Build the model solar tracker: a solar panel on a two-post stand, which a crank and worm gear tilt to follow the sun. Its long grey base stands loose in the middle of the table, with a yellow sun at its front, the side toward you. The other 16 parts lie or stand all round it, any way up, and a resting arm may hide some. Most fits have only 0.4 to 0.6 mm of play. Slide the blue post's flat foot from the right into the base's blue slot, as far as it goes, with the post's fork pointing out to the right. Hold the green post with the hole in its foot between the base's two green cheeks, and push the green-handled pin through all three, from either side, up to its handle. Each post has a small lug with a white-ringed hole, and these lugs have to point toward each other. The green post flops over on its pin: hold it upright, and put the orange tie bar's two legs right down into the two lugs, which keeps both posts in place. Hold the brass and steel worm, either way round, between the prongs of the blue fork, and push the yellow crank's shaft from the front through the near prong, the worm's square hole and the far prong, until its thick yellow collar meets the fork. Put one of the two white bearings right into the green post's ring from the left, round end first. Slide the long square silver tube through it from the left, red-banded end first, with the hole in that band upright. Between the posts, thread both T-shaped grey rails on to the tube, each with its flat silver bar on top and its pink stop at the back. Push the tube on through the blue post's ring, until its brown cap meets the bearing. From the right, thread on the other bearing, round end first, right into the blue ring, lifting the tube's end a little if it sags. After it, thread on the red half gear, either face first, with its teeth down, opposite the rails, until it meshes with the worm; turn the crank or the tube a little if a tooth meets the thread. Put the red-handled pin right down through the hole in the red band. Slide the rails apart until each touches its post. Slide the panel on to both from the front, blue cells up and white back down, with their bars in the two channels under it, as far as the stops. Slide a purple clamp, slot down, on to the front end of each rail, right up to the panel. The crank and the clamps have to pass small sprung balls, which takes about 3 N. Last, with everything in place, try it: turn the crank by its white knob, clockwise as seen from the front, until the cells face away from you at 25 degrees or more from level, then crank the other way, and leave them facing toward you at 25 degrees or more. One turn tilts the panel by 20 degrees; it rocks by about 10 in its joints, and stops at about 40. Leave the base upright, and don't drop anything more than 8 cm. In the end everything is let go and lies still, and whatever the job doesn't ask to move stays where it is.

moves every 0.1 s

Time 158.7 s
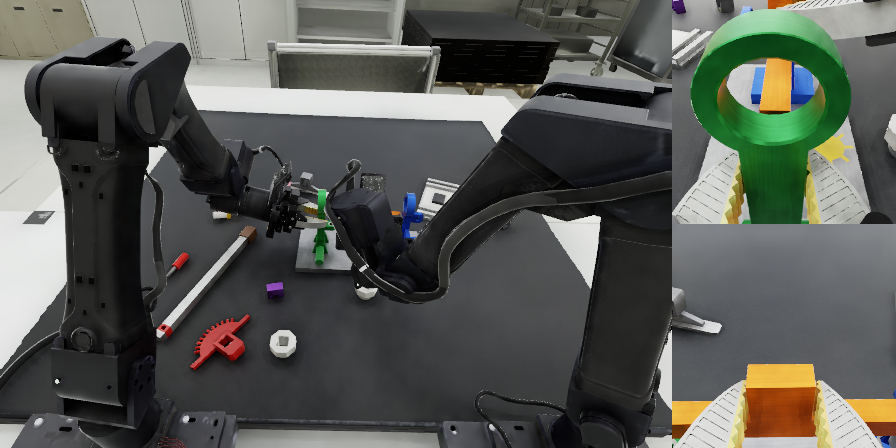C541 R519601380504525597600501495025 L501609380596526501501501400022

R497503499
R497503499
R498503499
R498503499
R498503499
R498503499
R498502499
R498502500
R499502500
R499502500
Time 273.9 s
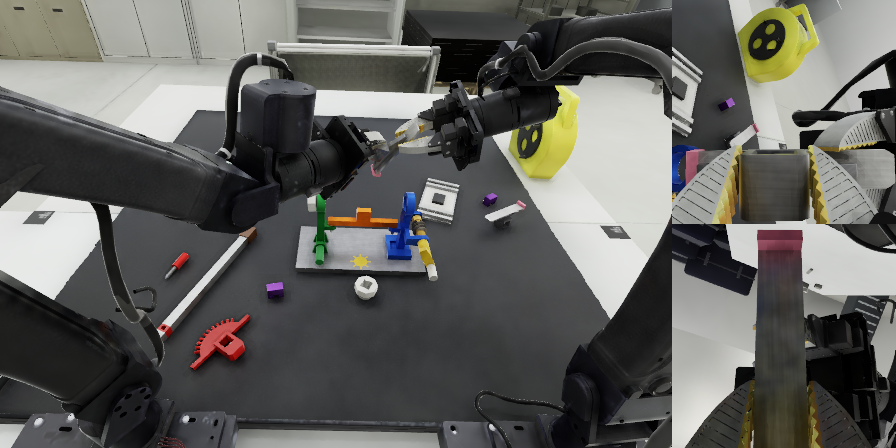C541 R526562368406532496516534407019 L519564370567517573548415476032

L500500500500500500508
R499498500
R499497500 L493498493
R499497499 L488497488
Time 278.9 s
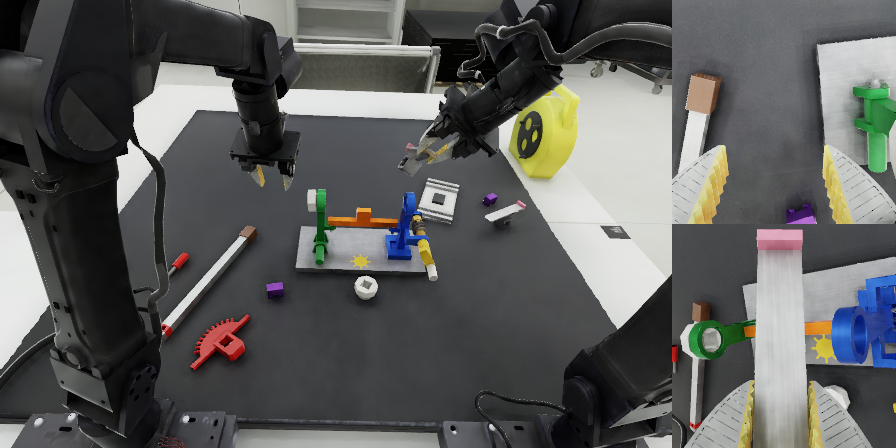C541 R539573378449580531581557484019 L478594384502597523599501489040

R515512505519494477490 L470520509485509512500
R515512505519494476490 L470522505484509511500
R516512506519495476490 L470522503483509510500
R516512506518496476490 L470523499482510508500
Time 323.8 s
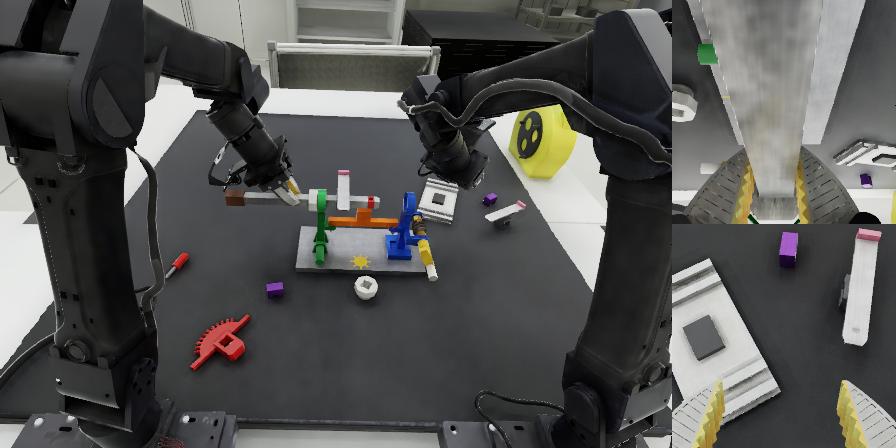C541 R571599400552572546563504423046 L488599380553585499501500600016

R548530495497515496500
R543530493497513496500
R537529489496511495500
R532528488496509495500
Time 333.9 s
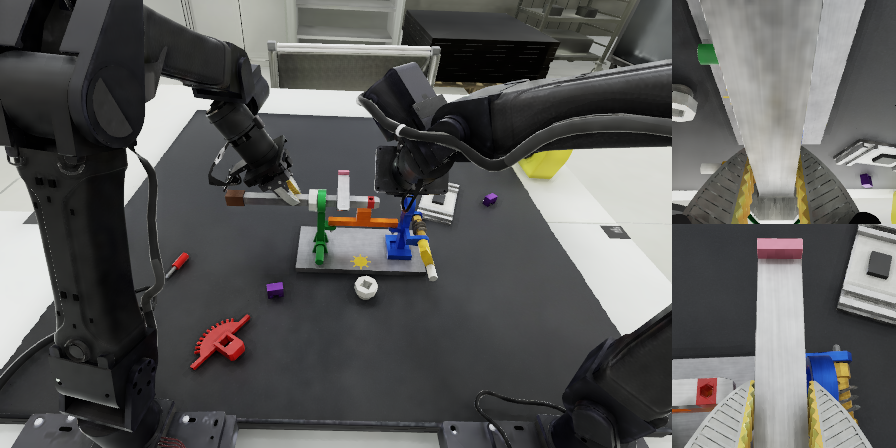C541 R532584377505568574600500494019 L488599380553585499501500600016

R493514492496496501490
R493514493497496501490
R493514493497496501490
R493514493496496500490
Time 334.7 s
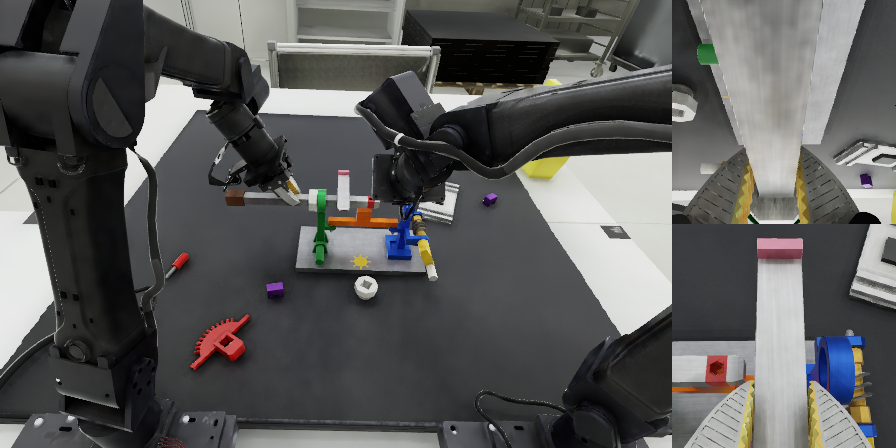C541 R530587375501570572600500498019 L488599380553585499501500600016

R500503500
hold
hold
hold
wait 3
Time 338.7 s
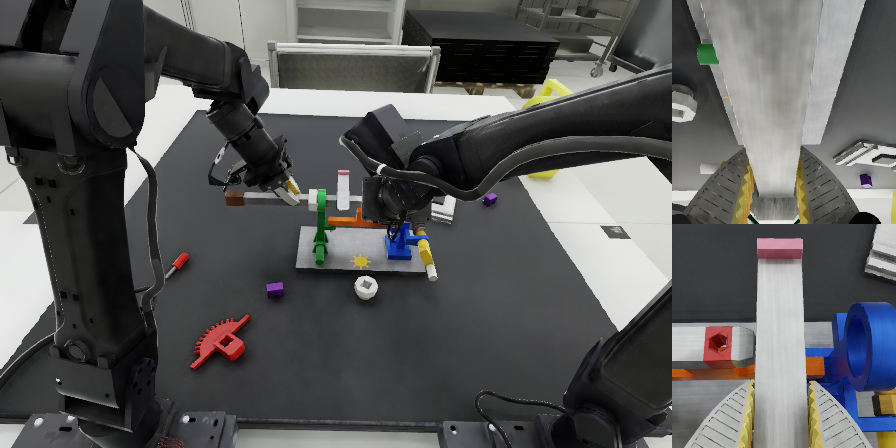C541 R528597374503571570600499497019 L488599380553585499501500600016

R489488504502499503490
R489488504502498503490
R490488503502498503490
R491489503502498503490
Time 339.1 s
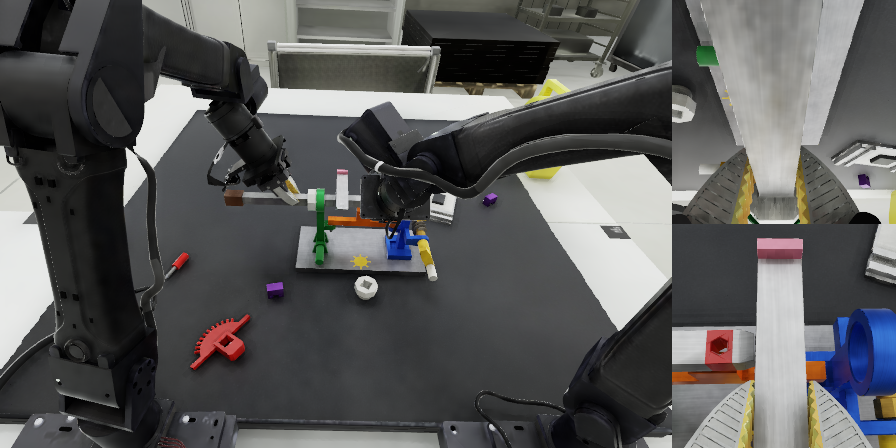C541 R527596375503571571600499496019 L488599381553585500501500600016

R492491502501498503490
R493493501501498502490
R493494501501498502490
R494495500 L502499499
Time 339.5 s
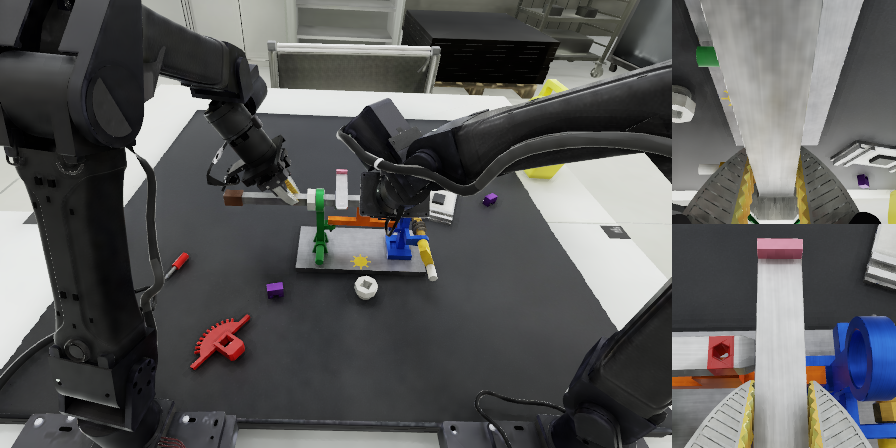C541 R527595375504570571600499496019 L487599381553585500500500600016

R494496500 L502499499
R494496500 L502499500
R494496500 L502499500
R497497500 L502499500
R500498501 L503499500
R503498501 L503499500
R504499501 L503499500
R505498501 L502500500
R505498501500498503490 L502499500
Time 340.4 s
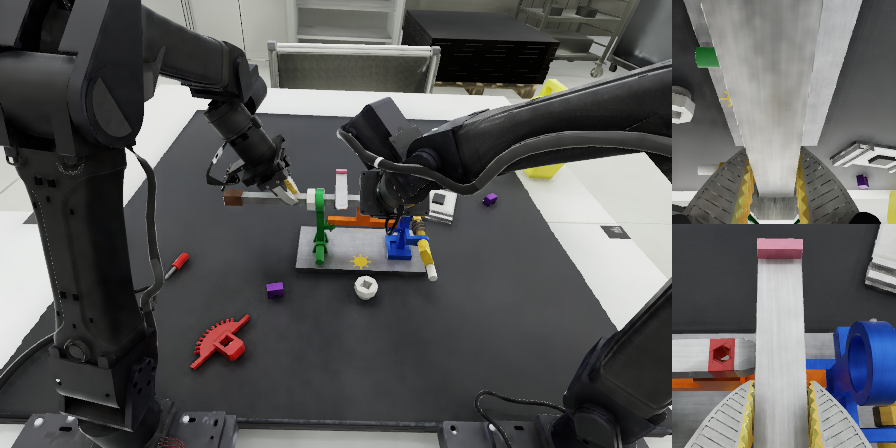C541 R527595376503570571600499497019 L487599381553585500500500600016

R505499500500498503490 L503500499
R505499499 L503500500
R506502498 L502500499
R513503499
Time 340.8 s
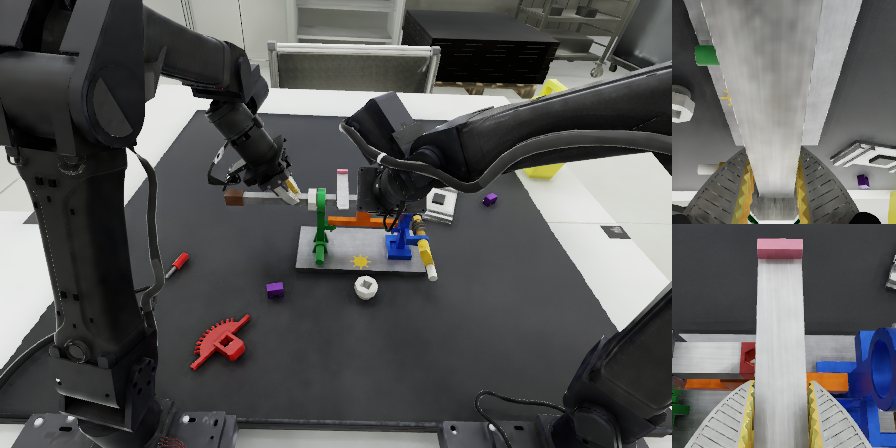C541 R524594376497570571600504501019 L488599381553585500500500600016

R514503499500502497490
R514503499500503497490
R512503499500503498490
R511503500500503498490
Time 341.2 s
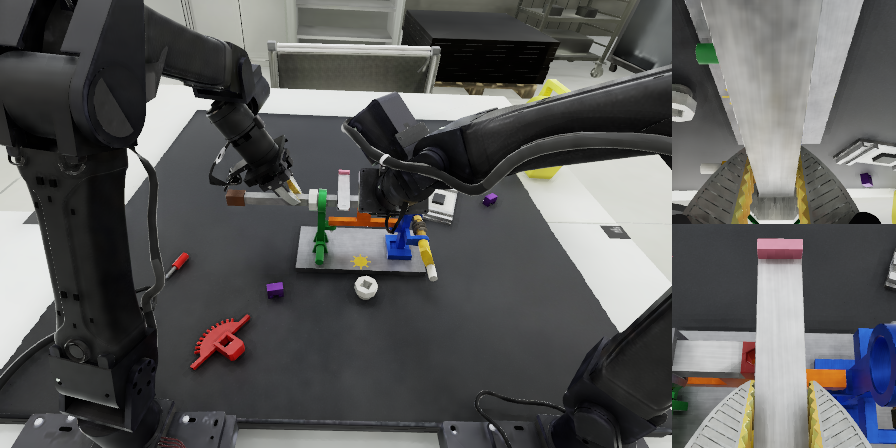C541 R525593375496570571600504501019 L488599380553584499502500600016

R510503500500503498490
R509503501500502498490 L498499501
R508503501500502497490 L497499501
R508503501500502497490 L498499501
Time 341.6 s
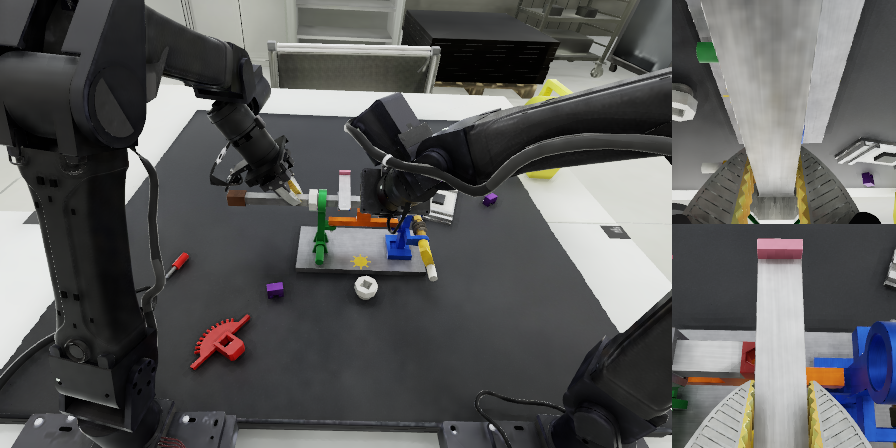C541 R525593375496570571600504502019 L489599380554584499502500600016

R507503502500503497490
R507503502500503497490
R507502502500502498490
R507502502500502498490
R506502501500502498490
R506502501500502498490
R505502501
R505502501
R502501501500501499514
R499500500500500500508
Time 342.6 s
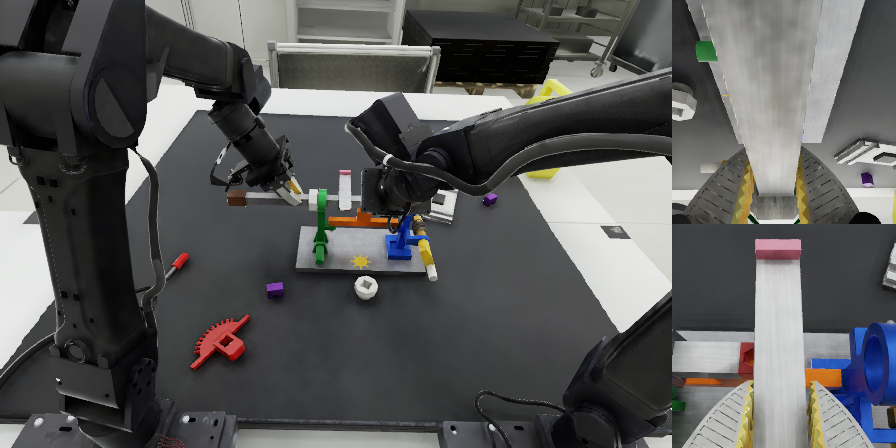C541 R526593375497570571600503501025 L489599380554584499501500600016

R499501503500500500506
R494502504499499502500
R494502504
R494503507
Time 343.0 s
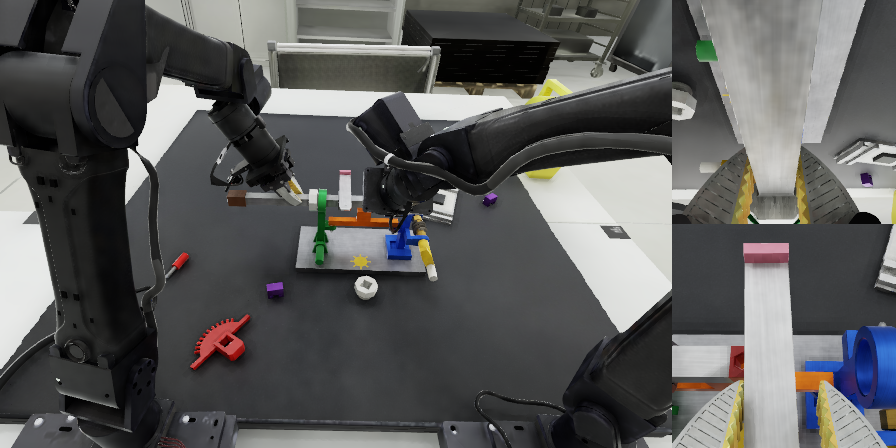C541 R527593376498570572600503500028 L489599380554584499501500600016

R494503510499500502500
R494503509
R494503510
R493502511500500503500
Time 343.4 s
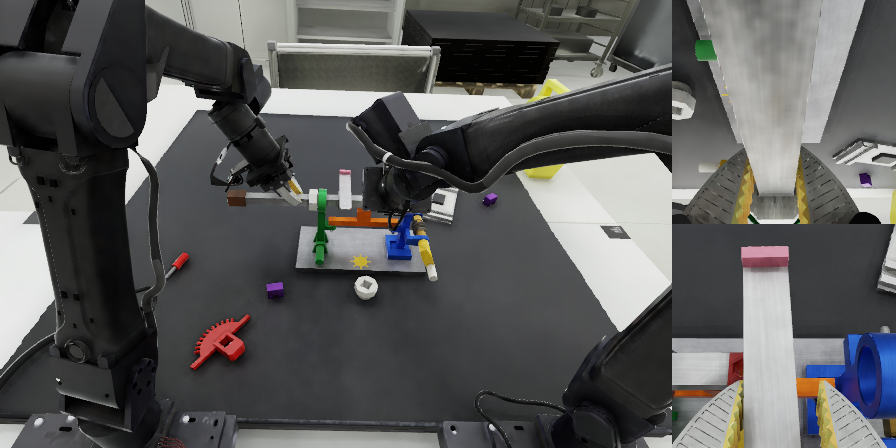C541 R526594377498570571600504499028 L489599380554584499501501600016

R493502511
R493501511
R493500513500501502500
R493500512
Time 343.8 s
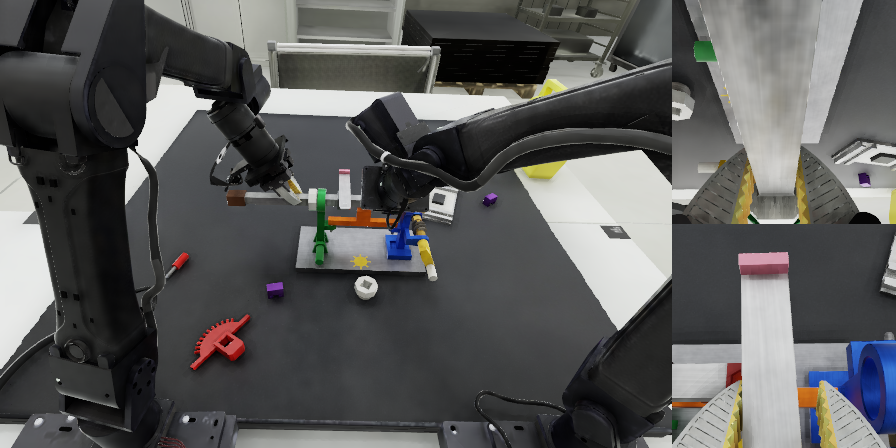C541 R526595379498570571600504499028 L489599381554584499501500600016

R492499512
R493500512500501503500 L501500498
R490500511 L502500498
R487500509 L502500498
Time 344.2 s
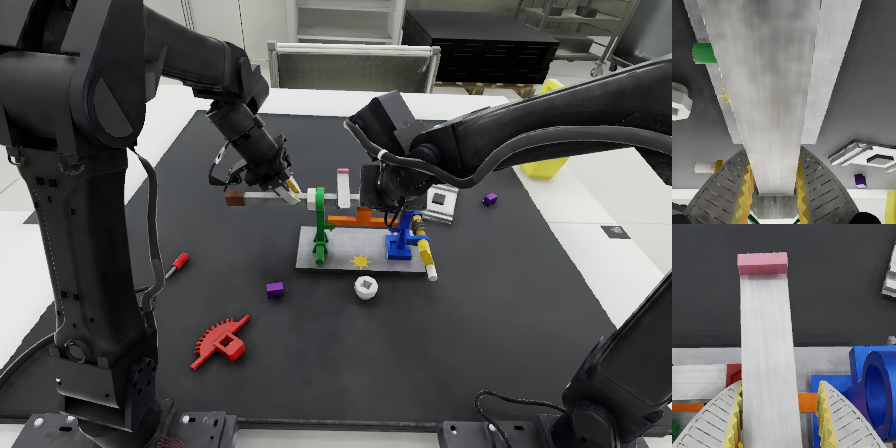C541 R526595380498570571600504498028 L488599381554584500499501600016

R500500500500500500500 L502500498
R500500500 L502500498
L502500498
L501500498
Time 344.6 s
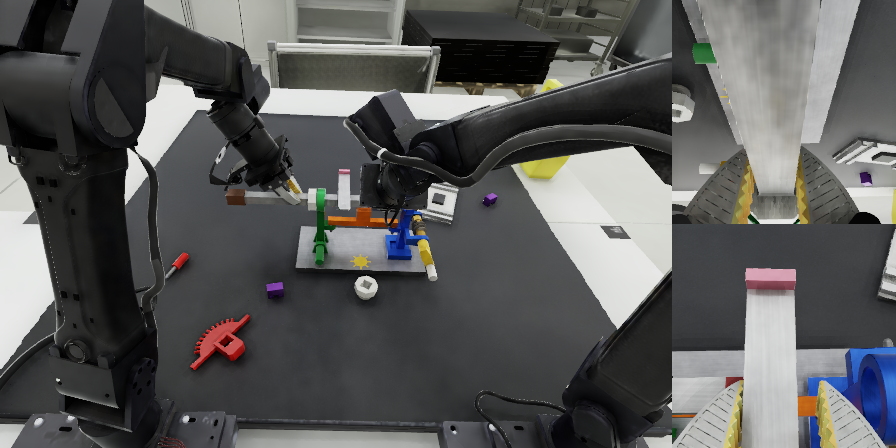C541 R526595380499570572600503497028 L489599381554584500502499600016

R497501500
R497501500
R496501500
R494501499
R492501499
R492501501
R493502504500500503500
R492501505500500504500
R491502506499500504500
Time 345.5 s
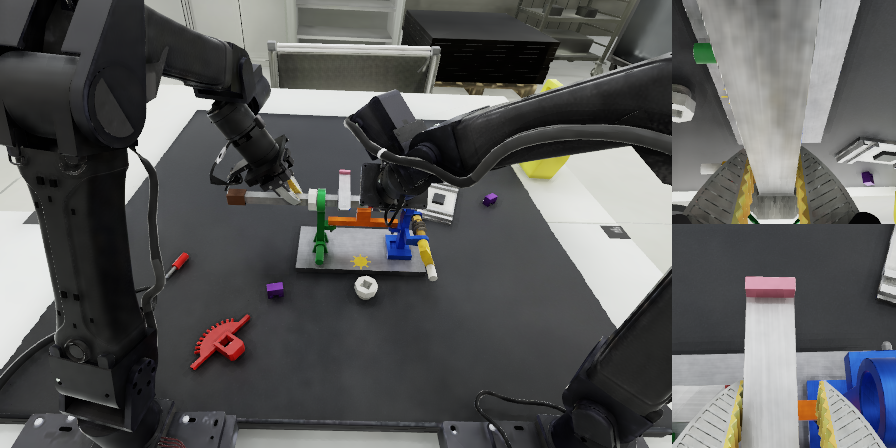C541 R526595381500570572600504497028 L489599381554584500502499600016

R488501505499499504500
R485501504499499504500
R484501502499499504500
R482500502499499504500
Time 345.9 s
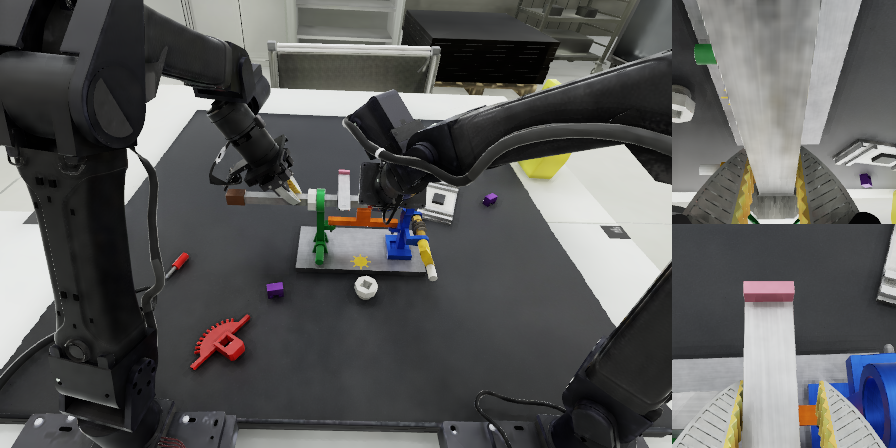C541 R526595382501569572600504495028 L488599381553585500501499600016

R480500501499498504500
R477500500499497504500
R475500499499496504500
R475500498498496504500
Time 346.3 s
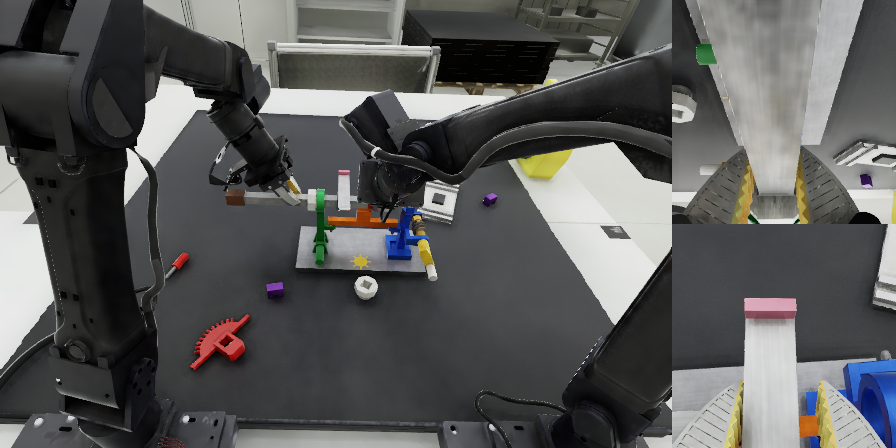C541 R527595383503568573600503492028 L488599380553585499501500600016

R475500496498495504500
R475500495498494505500
R475500495498494505500
R475500495498494505500
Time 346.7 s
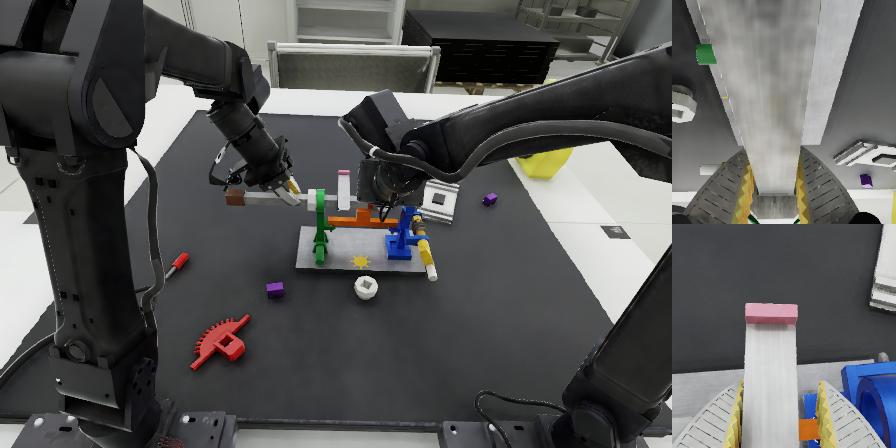C541 R527595384504568573600503491028 L488599380553585499501500600016

R475500495498494505500
R476500495498494505500
R481499495498494505500
R486499496498495504500
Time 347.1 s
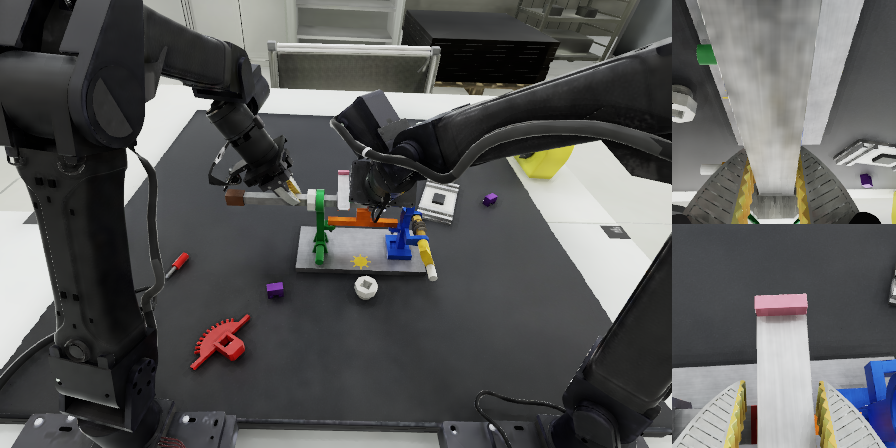C541 R522595383500569572600505495028 L488599380553585499501500600016

R491499497498497503500
R495499499
R498499500
hold
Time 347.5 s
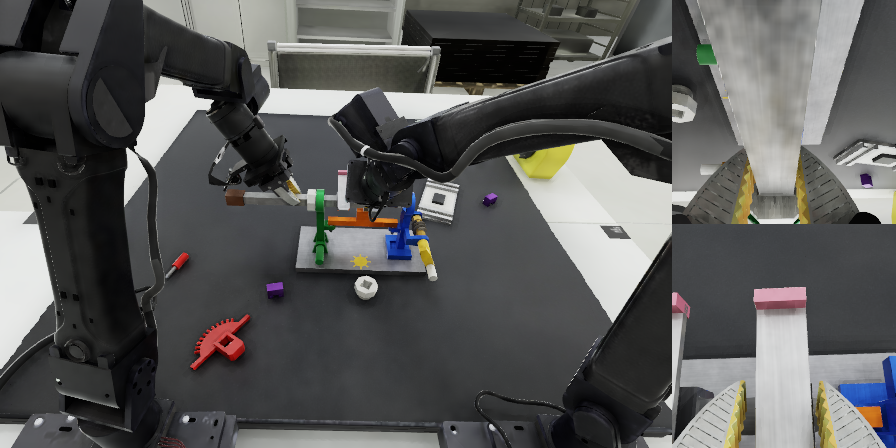C541 R520595382497570571600507497028 L488599380553585499501500600016

hold
hold
L501500500500500500535
L500500500500500500535
L500500500500500500523
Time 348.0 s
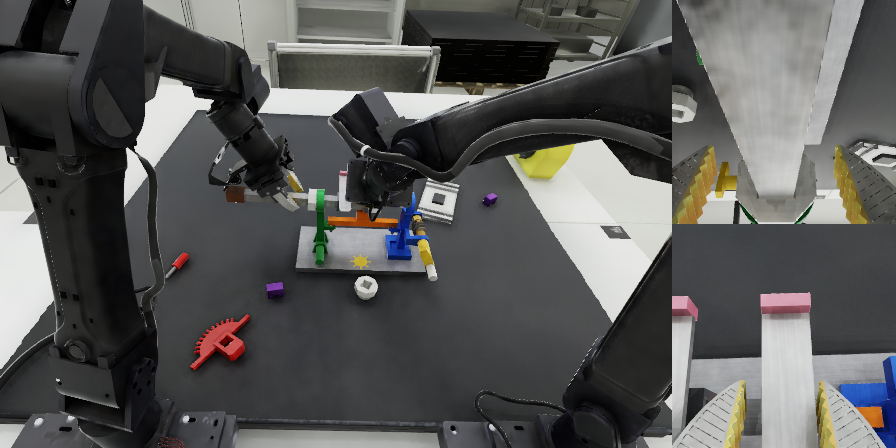C541 R520595382497570571600507497028 L488599380553585499501500600050

hold
L493497500
L486494500
L472495501
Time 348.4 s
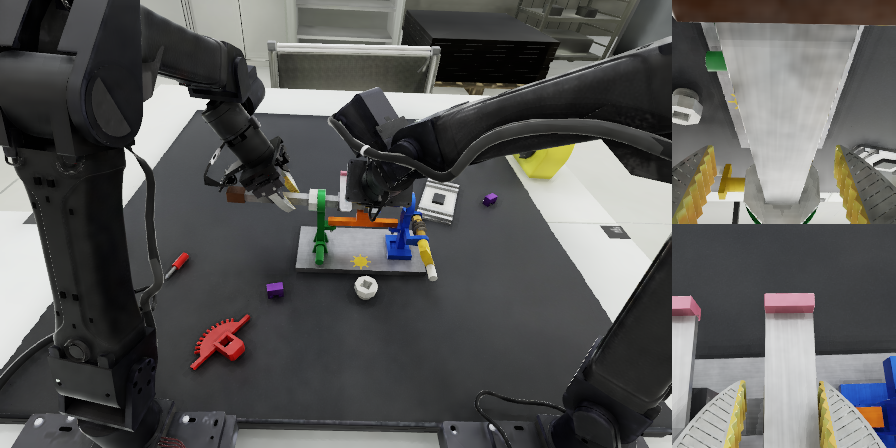C541 R520595382497570571600507497028 L485599379553585498500502600050

L464495504
L460495505504502499500
L465494505505503499500
L474494504505504499500
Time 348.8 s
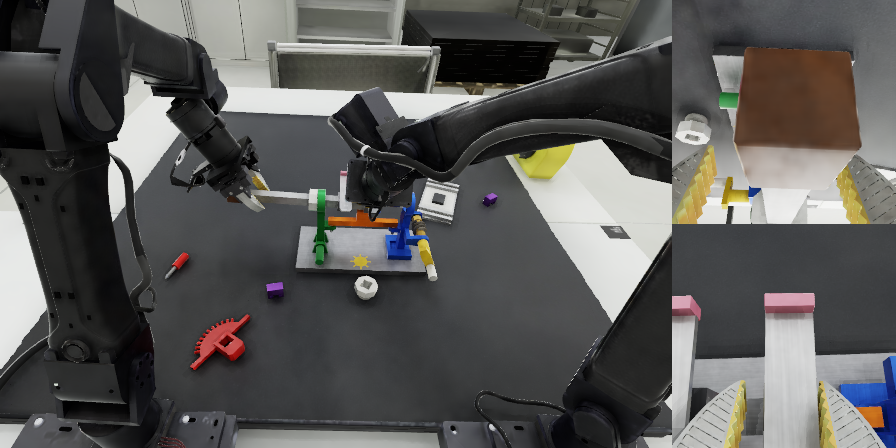C541 R520595382497570571600507497028 L472600379552585498498503600050

L480495505505504499494
L483496505504504499494
L484496506504503499500
L487497507504502499500
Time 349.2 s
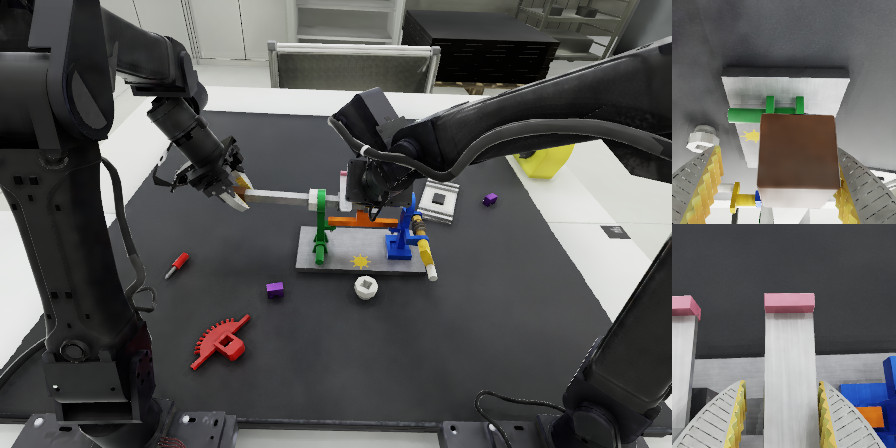C541 R520595382497570571600507497027 L466599379552585498500502600044

L489498507503502499500
L494498506502502499500
L494498507
L494500507
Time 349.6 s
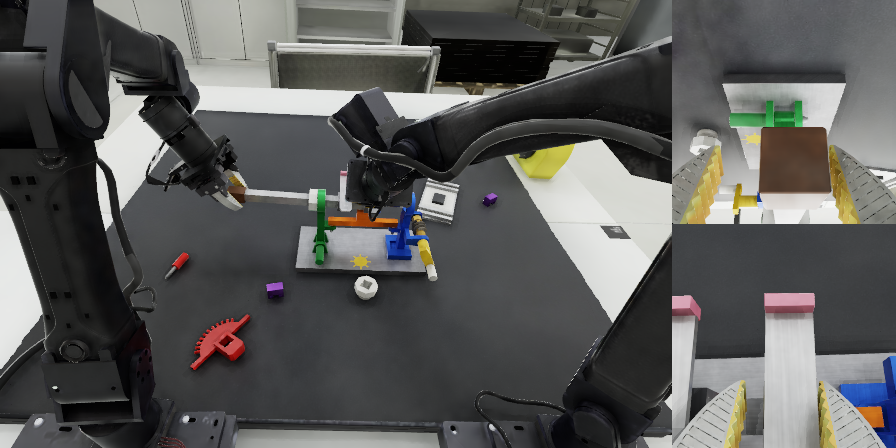C541 R520595382497570571600507497027 L463599379552585499501500600044

L491501507
L491502506
L493501506
L497500507
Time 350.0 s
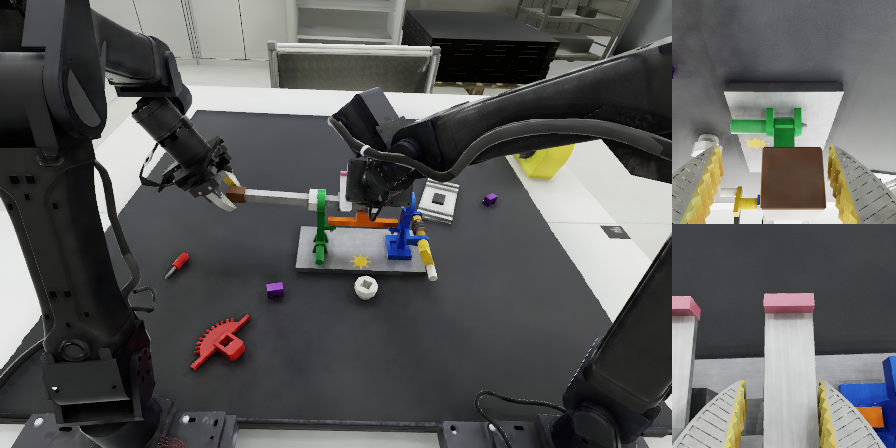C541 R520595382497570571600507497027 L461600379553585499501500600044

L499500507
L499500507
L499500506
L499499506
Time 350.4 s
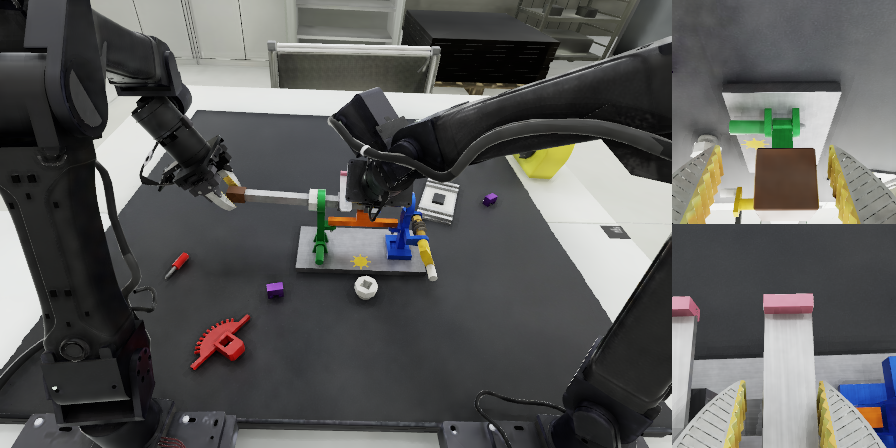C541 R520595382497570571600507497027 L461600380553585499501500600044

L500500504
L500499503
hold
hold
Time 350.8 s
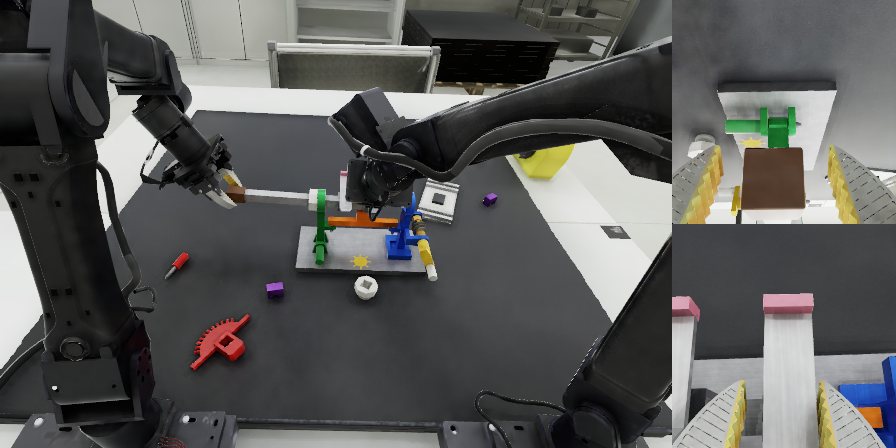C541 R520595382497570571600507497027 L460600381553585500502499600044

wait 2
L502499500500500501500
L504498500499501503500
L504498500499501503500
L502499500
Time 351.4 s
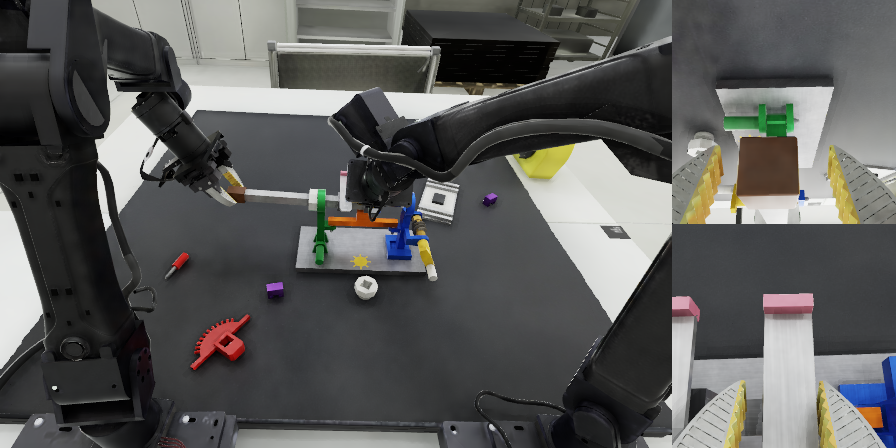C541 R520595382497570571600507497027 L460599381553585500502499600044

L502502499
L502502499
L502502499
L502502498
L501501499
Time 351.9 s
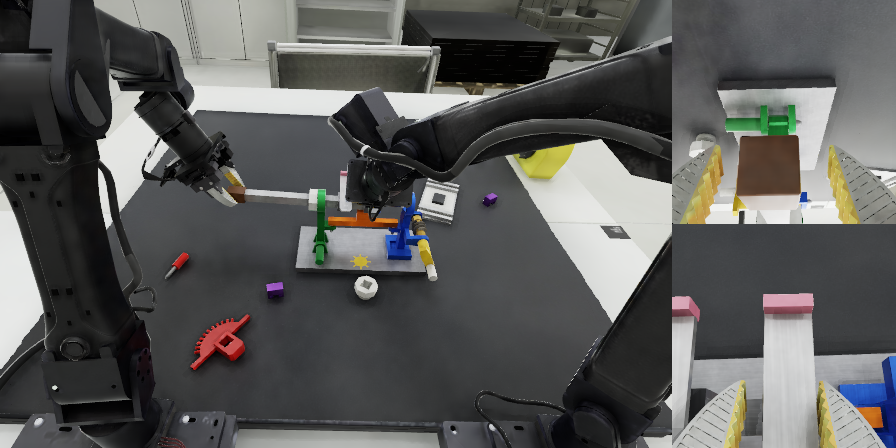C541 R520595382497570571600507497027 L461599381552585499503499600044

hold
L500501499499499501460
L500500500500499500460
L500500500500500500479
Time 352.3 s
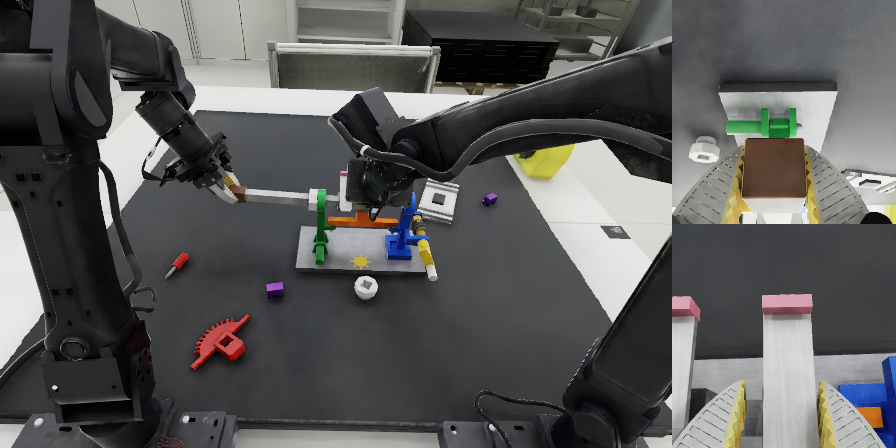C541 R520595382497570571600507497027 L461599381551586499502500600022

L500500500500500500479
L500500500500500500479
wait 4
R500496496
R501492493
R500488491
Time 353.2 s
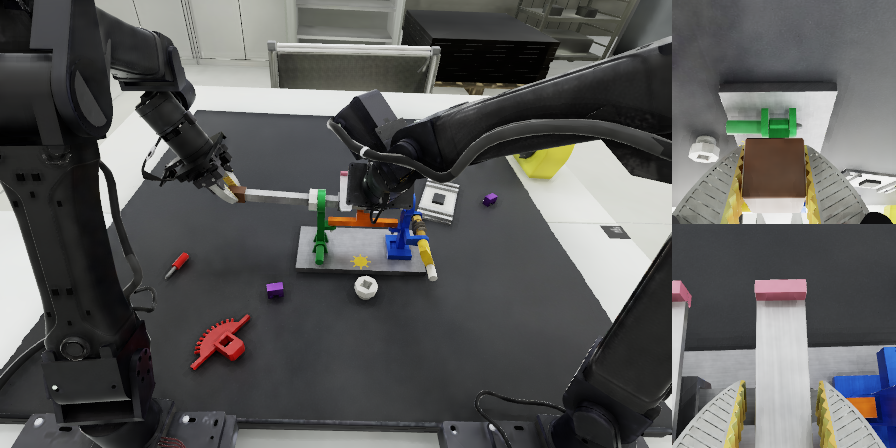C541 R521596381499572570600505496027 L461599381551586499502500600022

R499482490502500502500
R499477490503500503500
R500474490504500503500
R497477492504500503505
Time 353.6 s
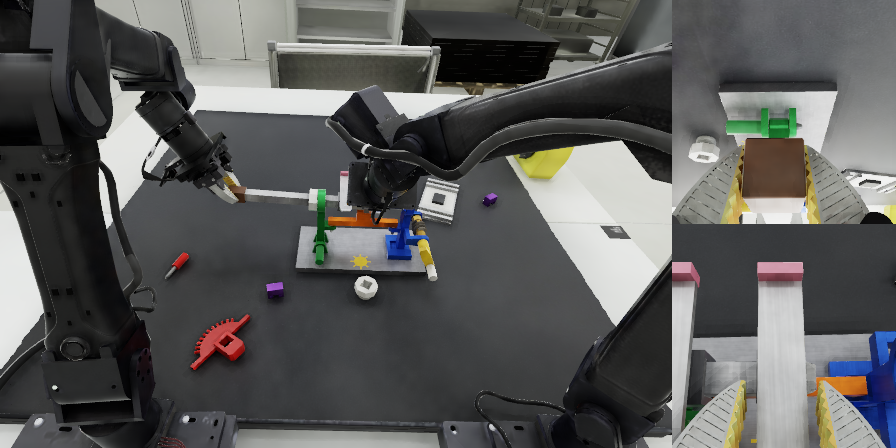C541 R521593377499572569600505497028 L461599381551586499502500600022

R493480493503500503505 L499501501500500499490
R487484496503500502500
R481484499503500503500 L500502501
R479487501503501502500 L500503500500500498490
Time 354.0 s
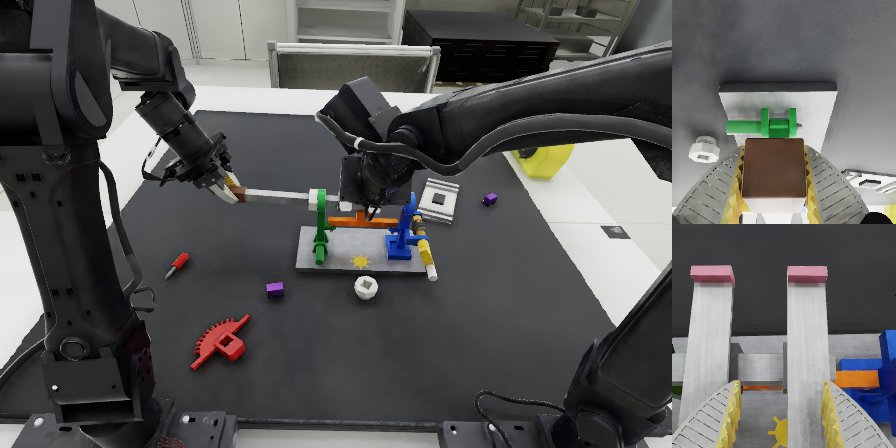C541 R517589375497571571600506498032 L461599381551586499502500600022

R478493500 L499503500
R487497500 L500503500
R489497501 L501503500500500497490
R490495501 L501504500500500497490
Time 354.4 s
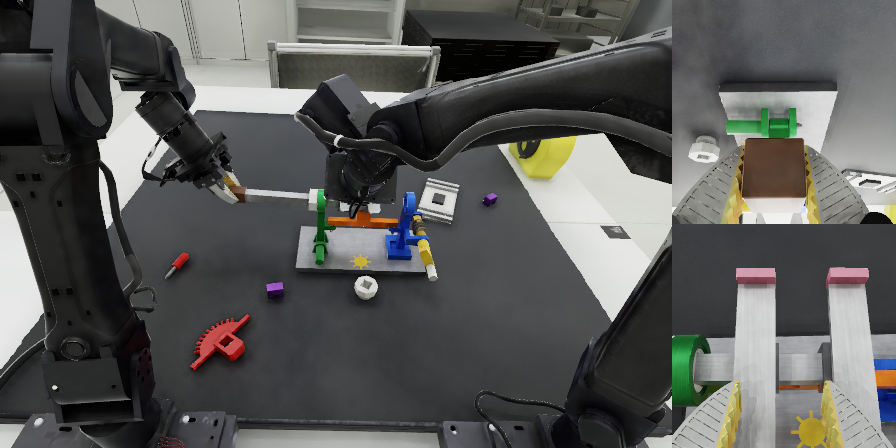C541 R512588375498571571600506498032 L461599381551586499502501600022

R488495501 L501504499500500497490
R490497500 L501503498499500497490
R494499503 L500503498500500497490
R498501505 L500503498
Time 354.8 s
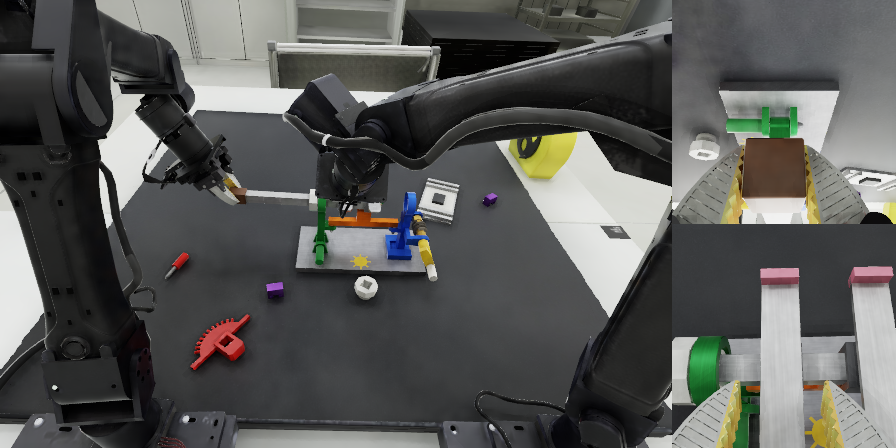C541 R509588375498571571600506497032 L461600381553585498502501600022

R500503507 L500502499
R500502508
R500501507
R500500505
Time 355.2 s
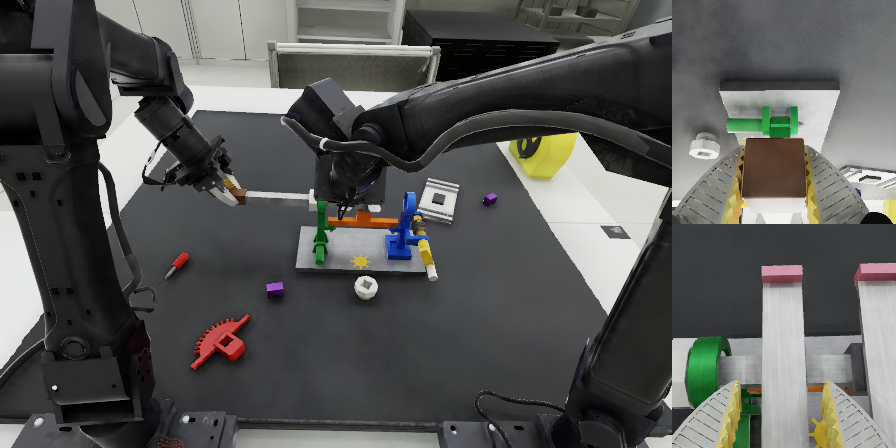C541 R509590376498571571600506497032 L461600380554584498502501600022

R501499505
R501498505
R501498505
R501499504
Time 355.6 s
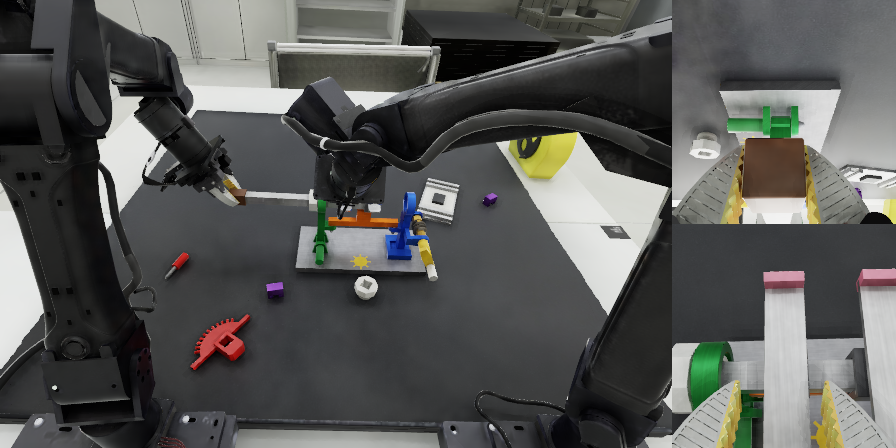C541 R509589376498570571600506497032 L461600380554584498502501600022

R501499503
hold
hold
hold
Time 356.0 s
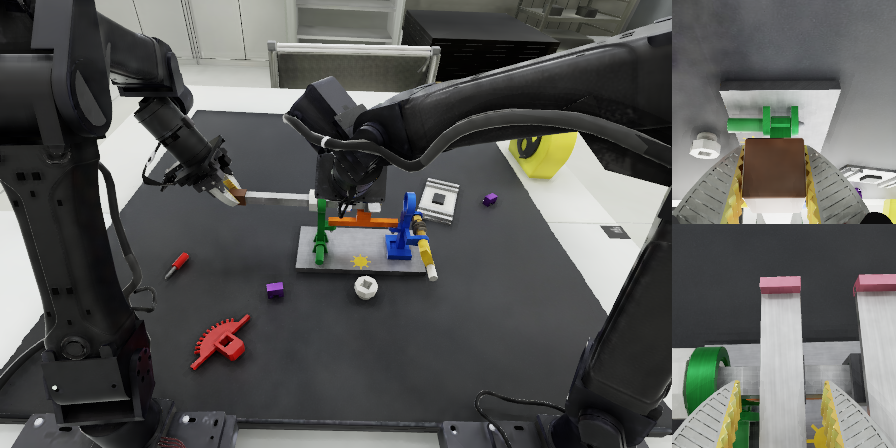C541 R509589377498570571600506497032 L461600380554584498502501600022

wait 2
R499504504
R498507507
R499507505
R499508504
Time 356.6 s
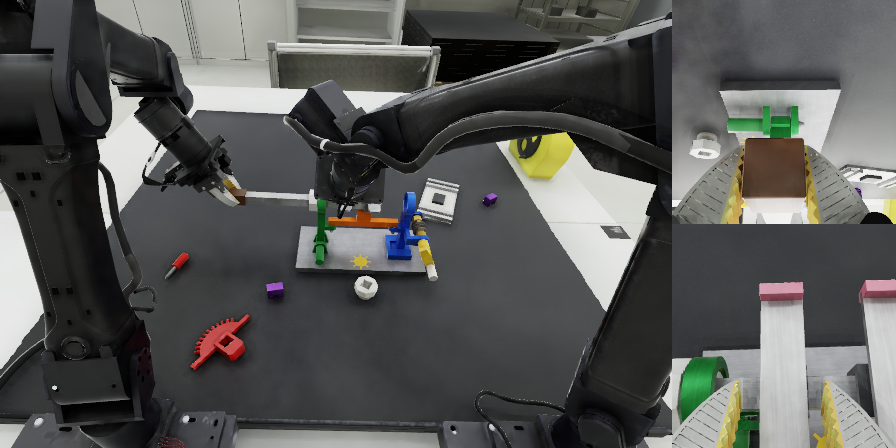C541 R509591379498570572600506497032 L461600380554584498502501600022

R499506504
R499507505
R500506503
R500506503
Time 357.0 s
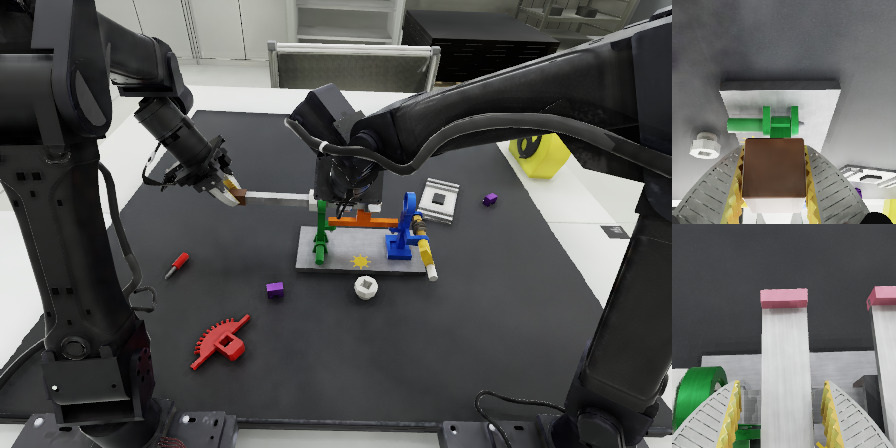C541 R509593381498570572600506497032 L461600380554584498502501600022

R499506504
R499507504500500501500
R499506502
R500505500
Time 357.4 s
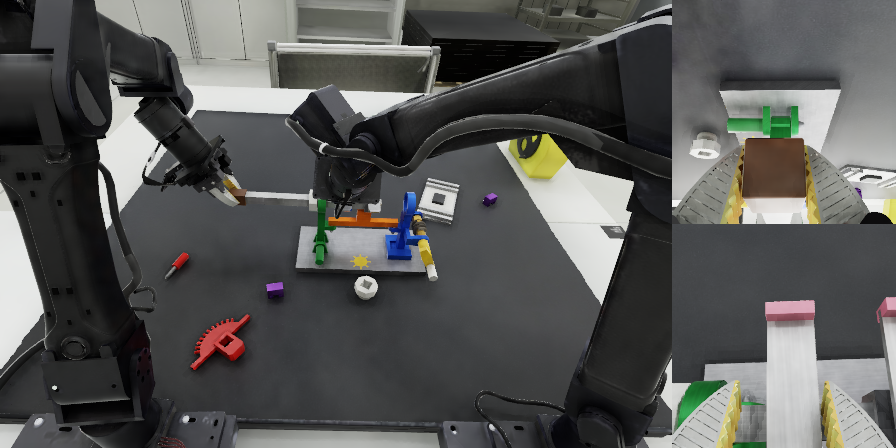C541 R508593383497569572600508497032 L461600380554584498502501600022

R501505498
R502505498
R502505498
R502505498
R502505498
R501504498
R502504498
R502504498
R502504498
R502504498
R501503499
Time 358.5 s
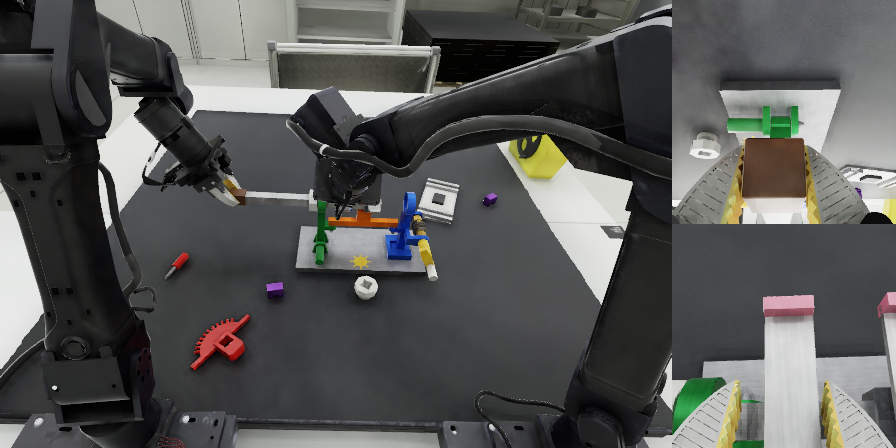C541 R508594382497569572600508497032 L461600380554584498502501600022

R501501499
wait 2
L503502500500500498490
L505503499500499497490
L508503499499499497490
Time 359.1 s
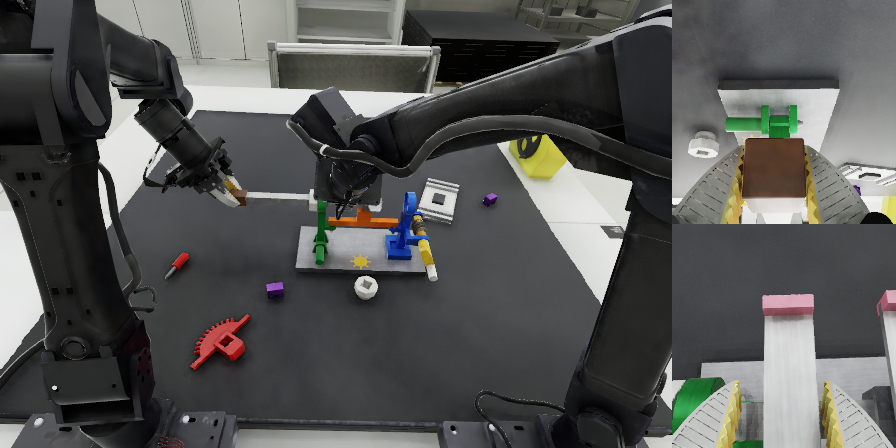C541 R508594383497569572600507497032 L461601381555584499502500600022

L510502499
R499502498 L510500499
R499501498 L512500499
R499501498 L515500499
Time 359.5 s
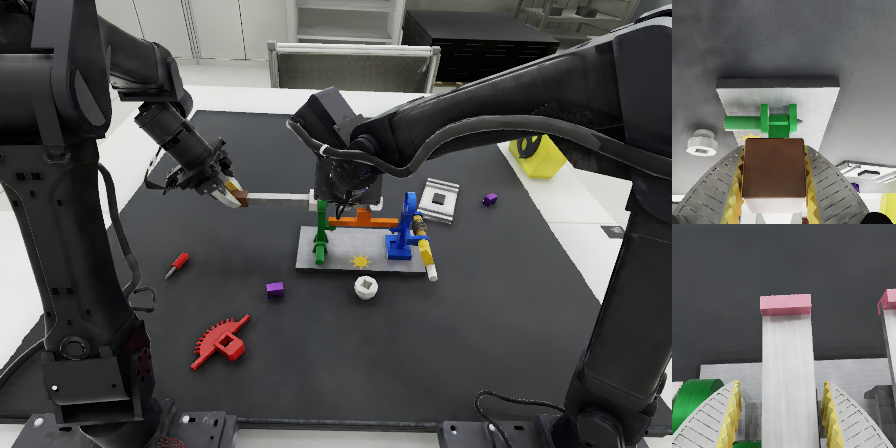C541 R509594383498569572600507497032 L462601381556583499501500600022

R499502498 L515499499
L514499498
R499498500 L512499498
R499498500 L512498499
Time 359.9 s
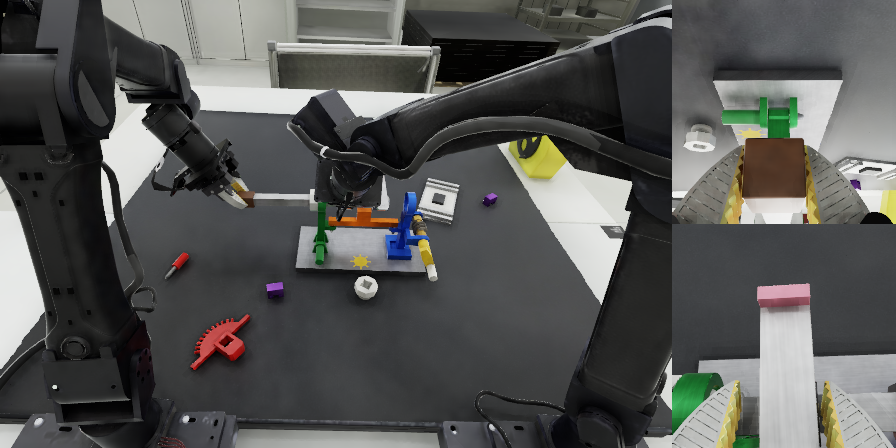C541 R509595382498570572600507497032 L465602381557582499501501600022

R499498500 L514498499
R498499500 L515498498
R498499500 L513498498
L514498498
